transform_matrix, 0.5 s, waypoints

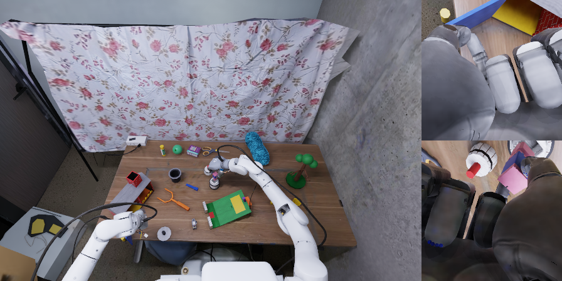R 636 30 134, 10 -14 -99, -79 -62 0, 19, tips -55 -154 228, -54 -181 228, -26 -143 131, -7 -150 124, 12 -154 121. L 296 461 172, 3 79 -61, 76 -42 -50, 0, tips -46 161 219, -48 166 221, -20 146 129, -1 149 124, 18 153 119. Camera -65 66 1251, 66 -1 -75, 0 -100 0
right matrix: 0.608 -0.787 0.105 0.636 -0.775 -0.617 -0.135 0.030 0.171 0.001 -0.985 0.134; gripper: 0.019; thumb: -0.055 -0.154 0.228; index: -0.054 -0.181 0.228; middle: -0.026 -0.143 0.131; ring: -0.007 -0.150 0.124; little: 0.012 -0.154 0.121
left matrix: 0.654 0.755 0.035 0.296 0.445 -0.422 0.790 0.461 0.611 -0.501 -0.612 0.172; gripper: 0.000; thumb: -0.046 0.161 0.219; index: -0.048 0.166 0.221; middle: -0.020 0.146 0.129; ring: -0.001 0.149 0.124; little: 0.018 0.153 0.119

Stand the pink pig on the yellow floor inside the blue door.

right matrix: 0.373 -0.908 -0.188 0.621 -0.875 -0.412 0.255 0.075 -0.310 0.070 -0.948 0.171; gripper: 0.000; thumb: -0.055 -0.153 0.228; middle: -0.026 -0.142 0.131
left matrix: 0.356 0.894 0.271 0.364 0.717 -0.447 0.534 0.379 0.599 0.004 -0.801 0.169; gripper: 0.051; thumb: -0.058 0.137 0.228; index: -0.058 0.195 0.228
